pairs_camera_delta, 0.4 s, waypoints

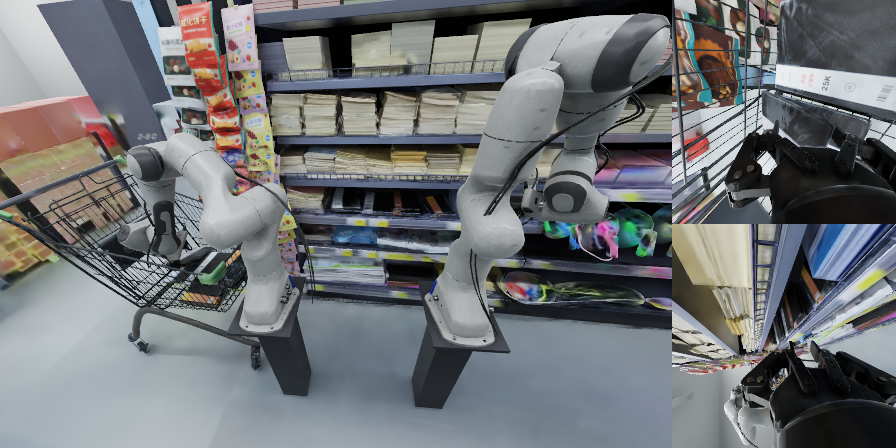R 535 -70 941, -62 -9 78, 29 90 33, 35. L -750 175 1227, 17 41 90, -5 91 -41, 86. Camera 689, -6 -81 -58

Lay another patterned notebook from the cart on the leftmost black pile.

R: position x=+0 y=+0 z=+0 grip=+1 | L: position x=+9 y=-39 z=-10 rotation rx=+3.9 ry=+1.2 rz=-1.2 grip=-1
